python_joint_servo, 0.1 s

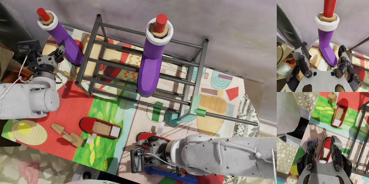R joints -155 74 111 -119 -28 2 -12, 198 -20 128, -19 64 -74, 93 36 7, 41. L joints 15 -32 37 -95 -49 29 66, 476 430 150, 90 34 -26, 38 -92 10, 93. Camera 221 -5 960, 21 7 -98, 30 -95 0
right.servo_j([-2.699, 1.296, 1.930, -2.083, -0.489, 0.027, -0.217])
right.gripper.move(0.041)
left.servo_j([0.269, -0.566, 0.644, -1.660, -0.849, 0.504, 1.156])
left.gripper.move(0.093)

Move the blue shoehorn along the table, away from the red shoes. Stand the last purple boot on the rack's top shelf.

right.servo_j([-2.705, 1.263, 1.884, -2.103, -0.491, 0.043, -0.220])
right.gripper.move(0.040)
left.servo_j([0.301, -0.631, 0.621, -1.567, -0.874, 0.506, 1.188])
left.gripper.move(0.094)
